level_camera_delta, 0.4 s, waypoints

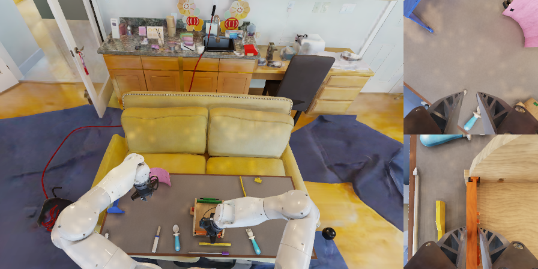R 71 1203 368, -26 96 2, 5 0 100, 12. L -249 1042 488, 0 100 -1, 72 1 70, 17. Camera 1451, 2 74 67, 100 -3 0

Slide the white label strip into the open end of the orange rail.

R500504500500500499512 L500500500500500500499
